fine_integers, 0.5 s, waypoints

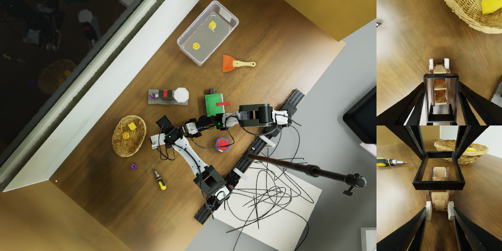R 363 143 32, 46 78 -41, 86 -51 0, 44. L 406 216 88, 17 22 -96, 85 -53 3, 53. Camera 314 157 1424, 4 -5 -100, -77 -64 0
36326,14314,3199,-19699,-11167,-12683,4409,40605,21602,8839,-26271,-14687,-3871,5306

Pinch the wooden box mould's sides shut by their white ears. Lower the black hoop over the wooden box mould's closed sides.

36305,14301,3205,-19712,-11171,-12665,0,40777,21458,7872,-25723,-15038,-3953,1264
